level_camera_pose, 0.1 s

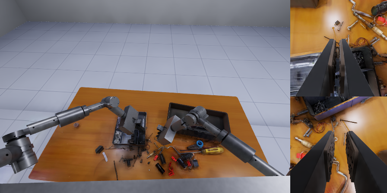R 79 778 379, -37 91 21, 47 -1 88, 13. L -27 789 424, 61 78 -11, -17 0 -99, 3. Base. Camera 896, -1 75 66, 100 1 0
R520695345463591521547499588013 L493697356561578489483500401003 B500500500

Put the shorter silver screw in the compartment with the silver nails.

R521694345465592521549499587012 L493698357560579491485500401000
